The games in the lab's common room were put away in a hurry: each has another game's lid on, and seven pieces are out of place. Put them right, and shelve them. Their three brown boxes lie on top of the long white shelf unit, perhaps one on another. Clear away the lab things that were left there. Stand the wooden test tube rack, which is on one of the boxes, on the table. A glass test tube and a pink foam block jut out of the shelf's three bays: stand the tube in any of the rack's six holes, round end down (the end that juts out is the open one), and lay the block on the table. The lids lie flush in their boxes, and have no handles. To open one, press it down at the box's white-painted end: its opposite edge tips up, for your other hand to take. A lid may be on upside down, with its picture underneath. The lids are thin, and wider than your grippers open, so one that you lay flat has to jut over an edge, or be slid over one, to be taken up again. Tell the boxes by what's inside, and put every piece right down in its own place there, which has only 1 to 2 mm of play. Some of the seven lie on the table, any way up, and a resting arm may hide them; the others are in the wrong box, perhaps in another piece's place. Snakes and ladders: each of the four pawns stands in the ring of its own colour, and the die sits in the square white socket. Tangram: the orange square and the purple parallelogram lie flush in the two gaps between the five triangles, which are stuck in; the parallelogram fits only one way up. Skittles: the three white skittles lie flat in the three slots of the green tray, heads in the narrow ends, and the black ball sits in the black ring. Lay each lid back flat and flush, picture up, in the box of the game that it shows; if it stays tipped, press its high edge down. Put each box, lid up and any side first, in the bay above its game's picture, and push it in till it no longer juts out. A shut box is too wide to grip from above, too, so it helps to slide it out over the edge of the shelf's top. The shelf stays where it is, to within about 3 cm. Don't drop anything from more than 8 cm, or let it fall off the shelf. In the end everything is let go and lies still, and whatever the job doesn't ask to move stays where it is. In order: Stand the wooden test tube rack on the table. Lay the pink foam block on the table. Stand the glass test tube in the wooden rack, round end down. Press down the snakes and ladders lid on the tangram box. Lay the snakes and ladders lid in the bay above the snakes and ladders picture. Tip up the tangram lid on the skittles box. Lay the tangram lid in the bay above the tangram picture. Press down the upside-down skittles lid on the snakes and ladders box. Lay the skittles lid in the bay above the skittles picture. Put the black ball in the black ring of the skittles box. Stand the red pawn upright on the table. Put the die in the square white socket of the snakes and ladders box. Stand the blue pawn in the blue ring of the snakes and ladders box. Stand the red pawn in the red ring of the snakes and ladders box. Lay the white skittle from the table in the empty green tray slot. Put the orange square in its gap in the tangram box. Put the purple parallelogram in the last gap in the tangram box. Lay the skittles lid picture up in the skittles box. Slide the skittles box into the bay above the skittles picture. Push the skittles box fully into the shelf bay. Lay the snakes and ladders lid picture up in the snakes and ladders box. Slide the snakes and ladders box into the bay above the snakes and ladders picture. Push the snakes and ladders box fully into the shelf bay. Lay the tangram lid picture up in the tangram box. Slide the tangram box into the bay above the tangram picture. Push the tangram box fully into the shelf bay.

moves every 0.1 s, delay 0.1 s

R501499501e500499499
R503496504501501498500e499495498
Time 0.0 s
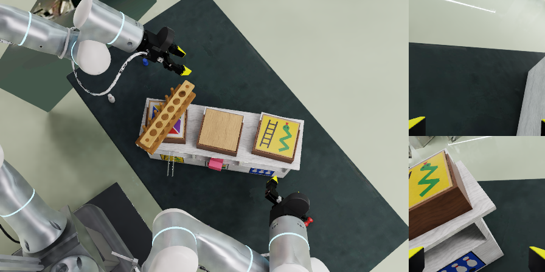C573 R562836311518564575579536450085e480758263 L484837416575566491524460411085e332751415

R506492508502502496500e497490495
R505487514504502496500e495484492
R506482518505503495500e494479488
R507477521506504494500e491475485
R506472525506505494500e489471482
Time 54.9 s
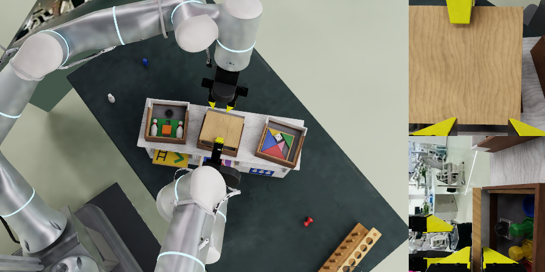C573 R508816344520535591488593467006e482726200 L513816371490593464403499524036e396761390

R513483481519503517495 L500486498
R523493474526506527495 L500492500
R537505464521509536495 L500494501
R534507464516508540495 L500495501
R524501470514505540495 L500495501
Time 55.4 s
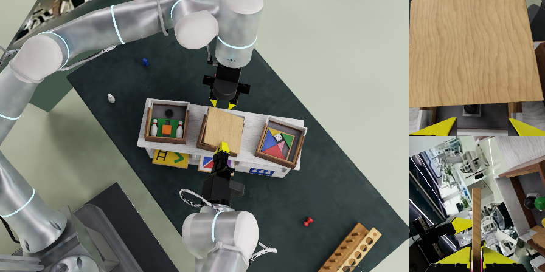C573 R515811336516510598443582501006e490732182 L513815371490593464403499524036e397760388

R521500471512503541495 L500495501
R522500471510502541495 L500496500
R522499471510501543495 L500497500
R522498472509501543495
R522500471508501543495
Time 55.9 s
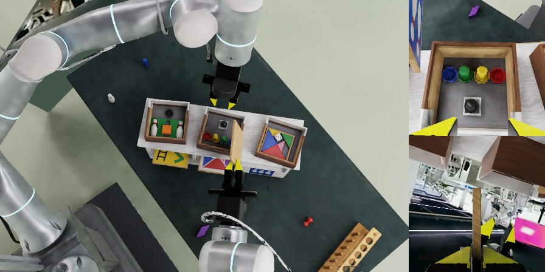C573 R523811323513503599401511512006e493737168 L513814371491593464403500524036e397759388

R521499472509500542495
R521500471508500542495
R522506471507501541495
R522508472506502540495
R521516473503503539495
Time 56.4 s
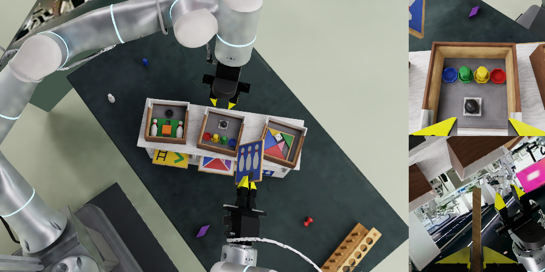C573 R532812310511498599425434507006e492741158 L513814371491593464403500524036e397759388

R520520475502503537495
R517529478500503534495
R516539479496504531495
R513553482492505527495
R511563485489504524495
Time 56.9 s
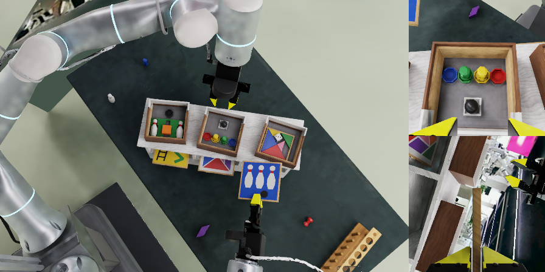C573 R539827300516509598478403512006e493742158 L513814371491593464403500524036e397759388

R510565493489503521495
R511558500490502517495
R510541518496501509495
R511526533501500501495
R510521541503500500495
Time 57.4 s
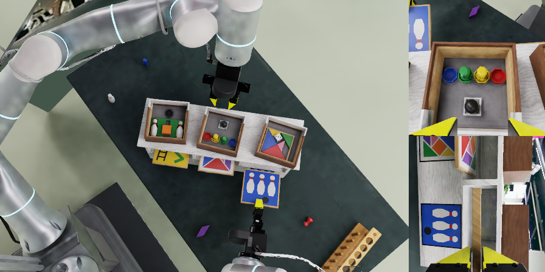C573 R543848305515520597503402520006e500743174 L513814371491593464403500524036e397759388

R510520544503500499495
R508522536505500499495
R506524527506500499495
R505522517505500500495
R504514515504500499495
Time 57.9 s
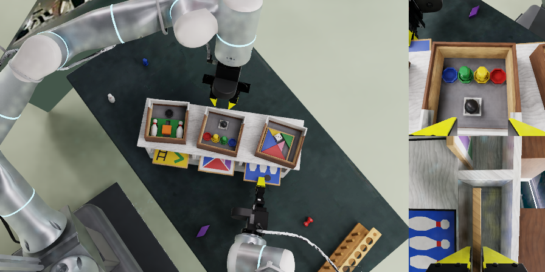C573 R546855322515509598502400509006e507748191 L513814371491593464403500524036e397759388

R503506509502501499533
R502504503500500500533
R502501500500500500524
R502500500500500500506
hold
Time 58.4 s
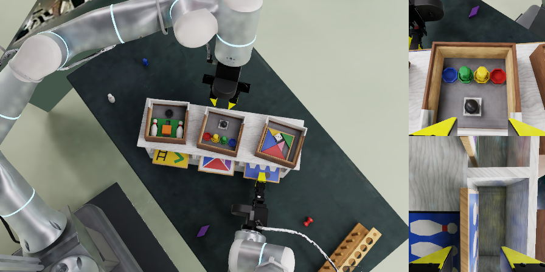C573 R546857324515507599501400507038e509750195 L513814371491593464403500524036e396759388

hold
hold
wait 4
R499503492 L500509495504500499500
R498505483 L500517491508500498500
R497504472500501498500 L497526486512502498500
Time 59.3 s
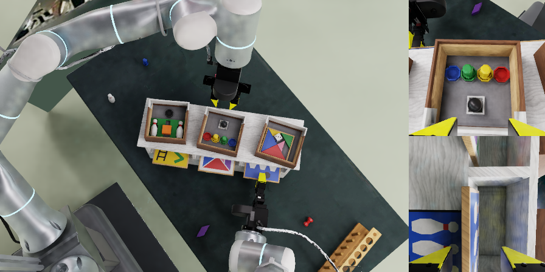C573 R546857322514507599501400507038e509750193 L514817370493595468403501523036e395758388

R498502465499501497500 L497531484514502497500
R504503469493501482500 L497531483514501498500
R510502478488501467500 L497531485513501499500
R511501485485501464500 L499528491508502499500
R510500489484502463500 L499526496503502500500
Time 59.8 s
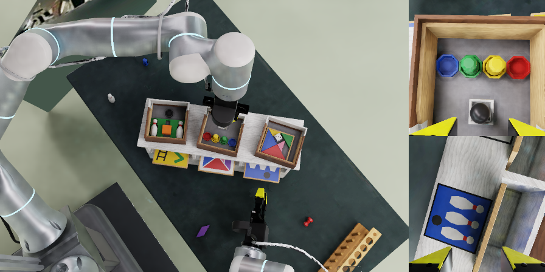C573 R549860309522518596453416526038e507747186 L515831363498599489403501525036e393754388

R509500490482504465500 L499526501
R508502489480505467500 L498528504
R507500489479506468500 L499523503
R508501489478508469500 L500516503
R506503488478507470500 L501509502
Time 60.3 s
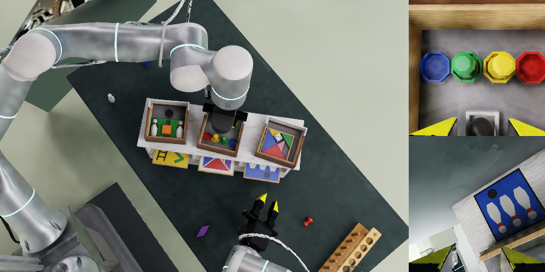C573 R554861304545531584421470554038e504743187 L514839363497599490403500525036e393756389

R505505486478505471500 L501505502
R507505485478500472500 L501503503500499500465
R508505486478497472500 L501503503500499500465
R512501488478491472500 L501503503500499500479
R510502489477487474500 L500502502500500500480
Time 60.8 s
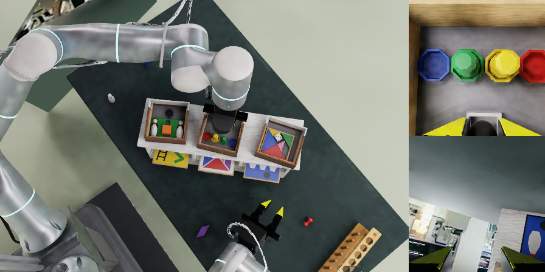C573 R558863298560533573422544544038e499738192 L515840363498599489403500525021e394757389

R515497491476482474500 L500502501500500500480
R515496493475478476500 L500502501500500500480
R517494495475477475500 L499499501
R515494497474476474500 L499497501
R512498495473476474500 L500491501
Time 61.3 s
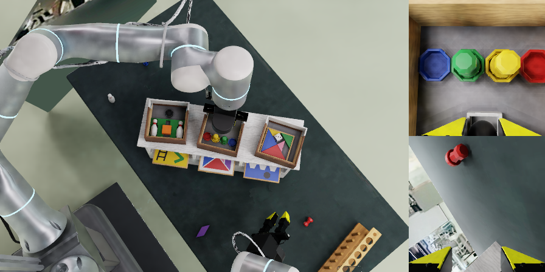C573 R564865291546546576446582483038e494734201 L515840364497599489403500525021e394756389

R510499496474476473500 L500485501
R509502494473477473500 L502471500
R509505491473478473500 L503460499
R509505492473478473500 L496455501501499498490
R510507490472479473500 L487456502501498498490
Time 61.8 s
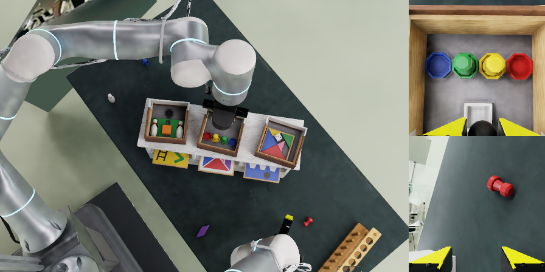C573 R569867286542560568499576435038e487731215 L514829364497599490403499524021e390752389

R510507490472478472500 L460474508502496498490
R510507490473478472500 L439491513504495498490
R511507489473479472500 L425501519505495500490
R512507490473480472500 L426503523505493500490
R509505492478484478500 L429501522504493500490
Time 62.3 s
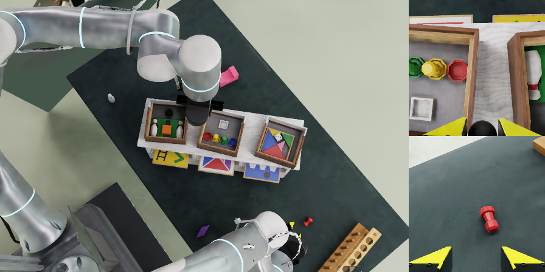C573 R575871279552567553560516422038e480733232 L486825369500600496401500514021e367740394

R508503492483488483500 L430501520504494500490
R505501494491494491500e500503505 L452499516503496500490
R503499497e502500499 L471497511502497500490
L489497506
L496498502
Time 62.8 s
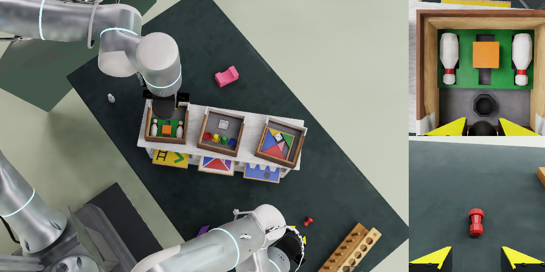C573 R576872277556567550567499426038e479735238 L470826374499600500400499508021e350735397

hold
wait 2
R507503507500499500492 L499507498
R514505513500499500492 L498515497
R518509517500499500495 L497526497
R519512519 L496535499
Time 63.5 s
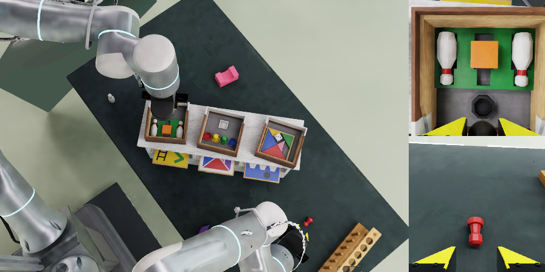C573 R581873281555566551567501426031e480738241 L470829374501600500400501508021e350735397

R516515515 L496531499
R512517512 L496523499
R506515506 L499514500
R501512502 L500510500
R499507500 L500508500
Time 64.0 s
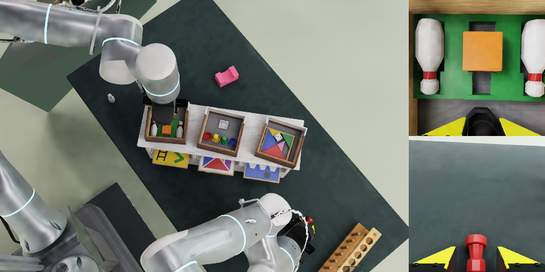C573 R586879286555566551568500426031e483744247 L469839374500600500400500508021e352737399

R500503500 L500506499
R500501501500499500470 L500504499
R499500501500499500470 L500503500
R500500500500500500484 L500503500
R500500500500500500487 L500502500
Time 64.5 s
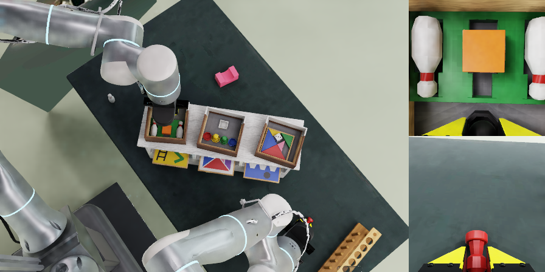C573 R586880286555566551568500427014e483745247 L470840374500600500400500508021e352737399

R500500500500500500487
R500500500500500500487
R499491500
R499482500
R499475501502502502490
R500473500504504504490
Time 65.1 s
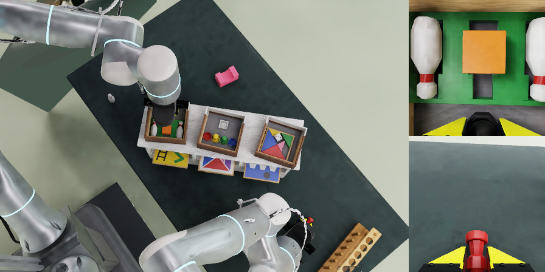C573 R586875286554567551567503425014e482743245 L470840373500600500400500508021e353737399

R500481499511510512490
R501489498518516521490
R503494495521520525490
R504496493522522527490
R504498494523523527490
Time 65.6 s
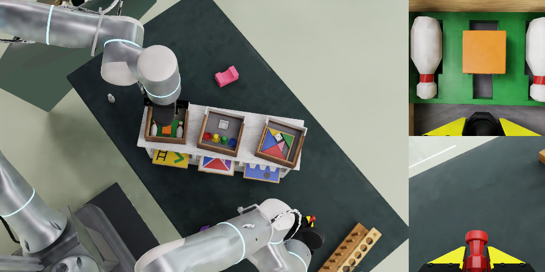C573 R585870288543568559526554420014e483738238 L470840373500600500400500508021e353737399

R506499493523524527490
R505499494523525528490
R505498494523525527490
R504499496522526526490
R503499497521527527490
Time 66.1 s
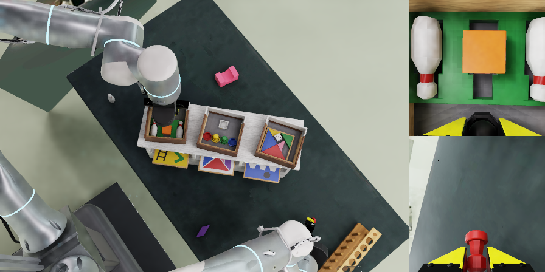C573 R586869287540563567464578448014e489737228 L470840373500600500400500508021e353737399

R501499500520527527490
R500500500519528527490
R499501500517529527490
R498501501516529527490
R498500503515529526490
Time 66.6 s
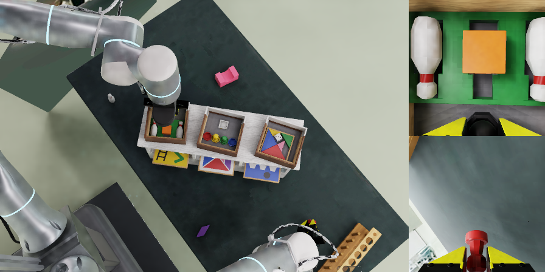C573 R587869287545561566416553508014e492737223 L470840373500600500400500508021e353737399

R498500503515529527490
R497500505514528526490
R497499506514527525490
R497505507510518517490
R499512505505509509490
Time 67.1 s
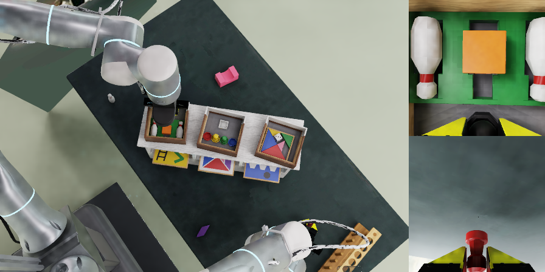C573 R586870287547566559420503560014e492738225 L470840373500600500400500508021e353737399

R501517500502505505490
R501519497
R500514498
R500509499
R500503501500500500521
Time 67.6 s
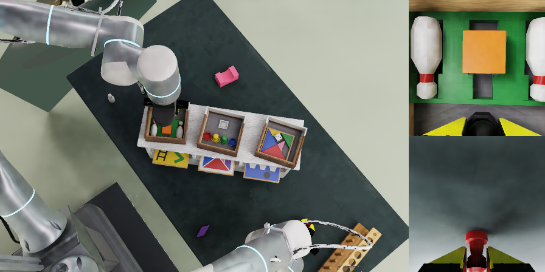C573 R587876287547567558422500563014e494741227 L470840373500600500400500508021e353737399

R500502501500500500521
R499502501500500500516
hold
hold
hold
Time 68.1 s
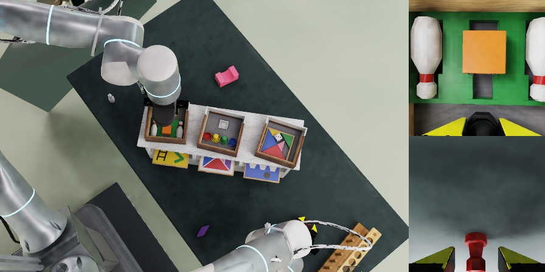C573 R587876287547567558422500563033e494740226 L470840374500600500400500508021e353737399

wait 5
R498493497 L500501501500500500514
R495486494 L500501501500500500507
R492479492
R491476491500499500500
R486465495494486495500 L501495499
R481454499489475490500 L501493499
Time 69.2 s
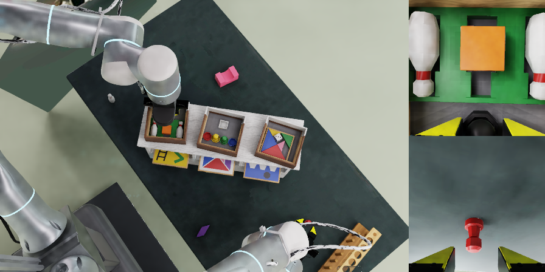C573 R583868283543569558417505555033e489734222 L469840374499600500400499508028e352737399

R477446509488468487500 L501487499
R475445513487465486500 L501482498
R478450521486464485500 L503470499
R481454528485464485500 L503460499
R484461539485464485500 L497463518499497498509
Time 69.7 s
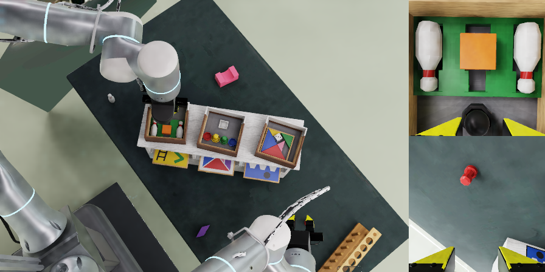C573 R572845291521577560406534490033e475724219 L469832374498600500400498508028e349736399

R487463546485464484500 L489471536499494497509
R488467552485464484500 L477486557498489498505
R487469558485463484500 L471495566497487499500
R486473559485463484500 L469502570497486500500
R487476558485463484500 L471505568498487500500
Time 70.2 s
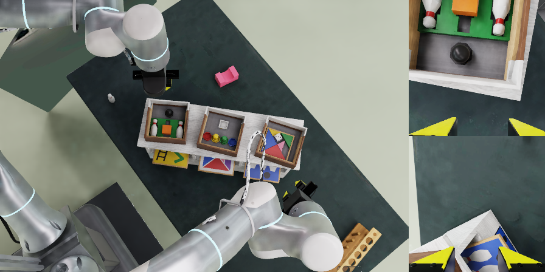C573 R565831314507588546447542427033e466724230 L460825397501600496400500494036e338735400

R486482555485463484500 L473514562498488499500
R486485553485463484500 L474522557497488499500
R484491548484464485500e497517530 L473535551497489501500
R484495545485464485500e496518530 L474543548498490501500
R481500544486464486500 L476550543497491501500
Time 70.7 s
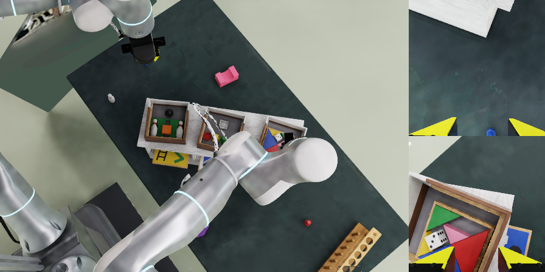C573 R558824336509597524518522404033e462731245 L450837423504600494403502477036e330738403

R480503542485466486500 L477555540497492501500
R485503529489475490500 L477558538497492502500
R491503517493484494500 L477559535497492502500
R499502504496493497500 L484542525498494502500
L490526515498496502500
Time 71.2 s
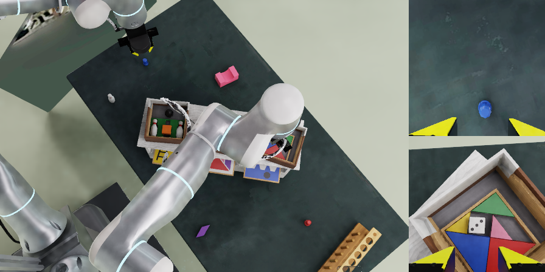C573 R553825348517598512555500417033e459737254 L441861441504600491406500465036e331743408

L500509507
L501503502
hold
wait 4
R508505505498503503500 L502508496500500500494
R516510511496505506500 L503517493500500500494
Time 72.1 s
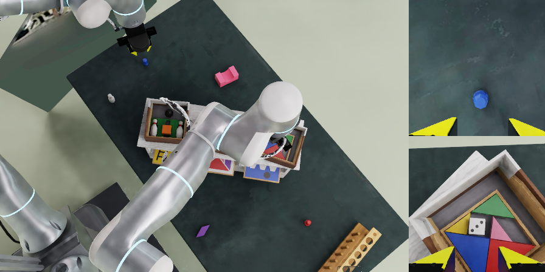C573 R553825348515598509554500416033e461739256 L442863442505599491407501463034e333746410

R519518513497505506500 L502525490
R515524510498504505500 L500530490
R506528504499502503500 L498528493
R501529501 L497526495
R497522499 L498519498
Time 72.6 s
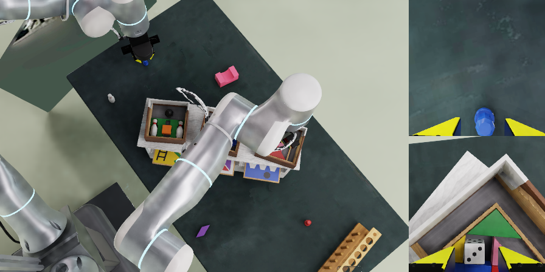C573 R559834351510599506550500413033e469749261 L443874439505599490407501464031e336749412

R497516499 L498513500
R499507500 L499506501
R499503500 L499502502
R499502500 L499501502
R499502500 L499501502
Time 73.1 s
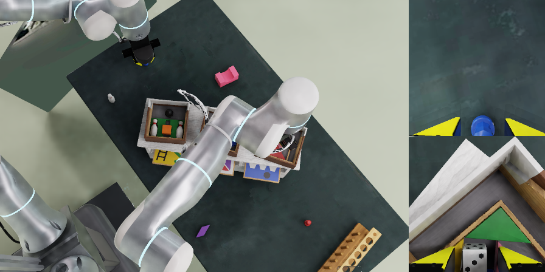C573 R559838351509599505550500413033e469750262 L443877438504599490407500464031e337750413

R498502500500500500467 L499501501500500500470
R499501500500500500467 L500500500500500500470
R499500500500500500481 L500500500500500500484
R499500500500500500482 L500500500500500500486
R499500500500500500482 L500500500500500500486
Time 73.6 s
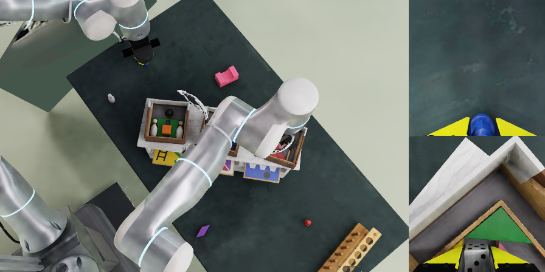C573 R558839351509599505550500413019e469750262 L443877439504599490407500464016e337750413

R499500500500500500482 L500500500500500500486
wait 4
R501497500
R501494500
R501489501
R502484502
R502471503
R502460503
R495454507502496499490
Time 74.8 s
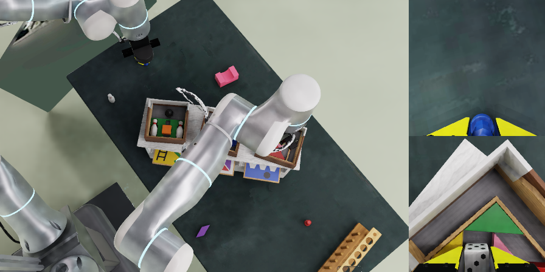C573 R558831350508600503549499413019e468748261 L443877439504599490407500464016e337750413

R487455509502492499490
R462475513502481499490
R441493517502471499490
R427505516499469501490
R428506516499469501490
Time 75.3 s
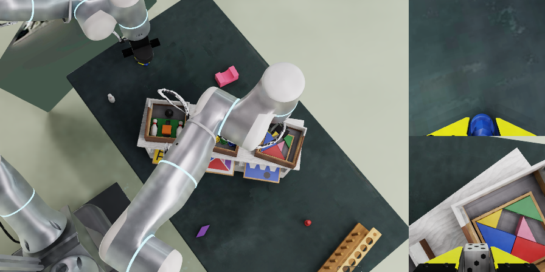C573 R539823356507599508578500437019e461740256 L443877439504599490407500464016e337750413

R433504516500470500490e472483492
R435504514500472500490e473485493
R454501511500480500490
R472499509500487500490
R491497505500494500490
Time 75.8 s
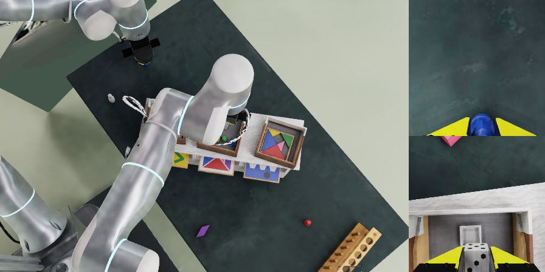C573 R515825362502599510597500475019e452734254 L443877439504599490407500464016e337750413

R498498502
R501497501
R502498501
R502498501
R501498501
hold
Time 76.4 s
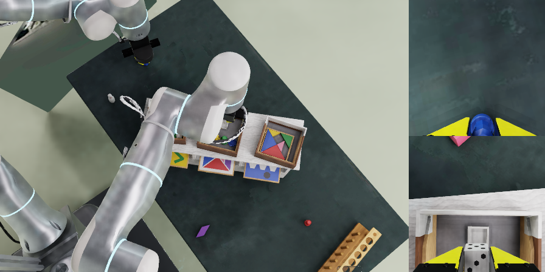C573 R514824362502599510597500476019e452734254 L443877439504599490407500464016e337750413

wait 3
R502506500500501500490
R503512500
R502525499
R500535497
R498532496
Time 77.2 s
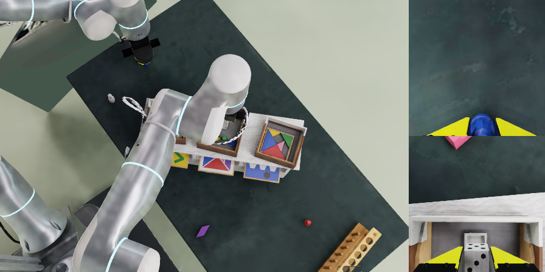C573 R515832363503599511597500475019e452735255 L443877439504599490407500464016e337750413

R498524496
R499513499
R499508500
R499506500
R499505500
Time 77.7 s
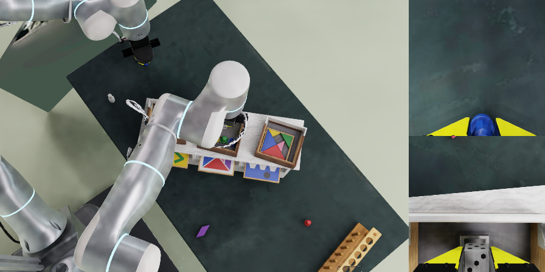C573 R515836363503599510597500475019e452737257 L443877439504599490407500464016e337750413

R499505500
R499507499
R498508499
R498508499
R499506500
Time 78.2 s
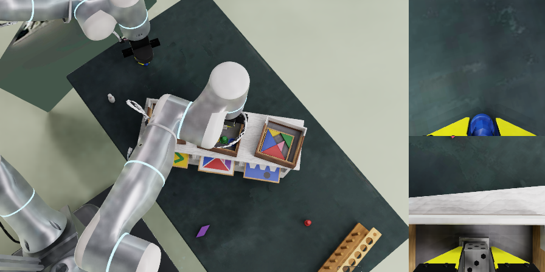C573 R515837363503599511597500475019e452737257 L443877439504599490407500464016e337750413

R499505499
R500504499
R500504499
R500504499
R500504499
R500502499
hold
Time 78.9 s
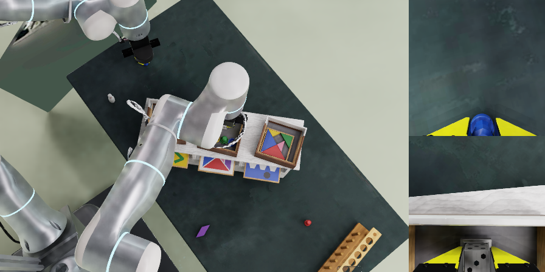C573 R515839363502599510597500475019e452737257 L443877439504599490407500464016e337750413

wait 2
R500500500500501500514 L500490500
R500500500500501500507 L500481500
L504470500
L507464499
R500497500 L520456486501495498490
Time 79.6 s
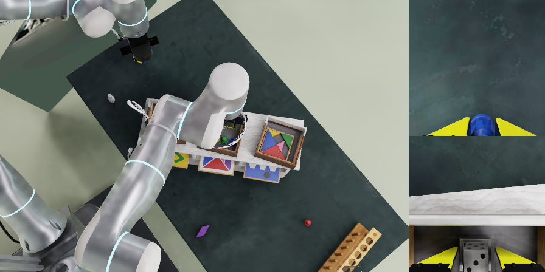C573 R515839362502599510597500475026e452737257 L443868438503599489408498461016e336746411

R500494500 L530450473501491498490
R500487501 L538445463501493498490
R500481502 L541444460501493498490
R501467504 L541444460501492498490
R502457504 L541445459501492498490
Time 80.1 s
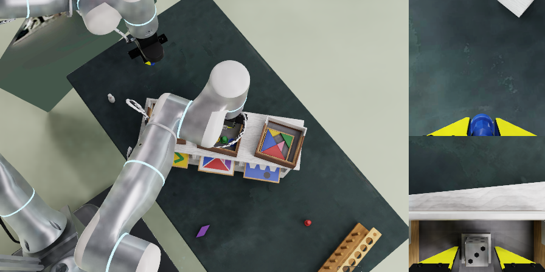C573 R514832361502600508597501474026e453735254 L457845422504599490417498444016e339741405

R517464489502492499510 L541449457501492498490
R532478472503484499510 L542452456501492498490
R543494454501481501506 L542459453501492498490
R549501447500480501500 L543465452501491498490
R551502446500480501500e528490467 L543473449500491499490
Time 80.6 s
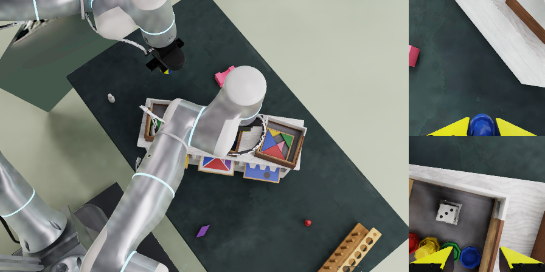C573 R529825349501599510600499506035e460731245 L473828404507599493430499429016e347737400

R550501446500480502500e528492467 L544478447500491499490
R551501448500480501500 L546486444500490499490
R551503449501480501500 L547492441500489499490
R548510449501481501500 L547497440500489500490
R547516450501482502500 L548500439501490500490
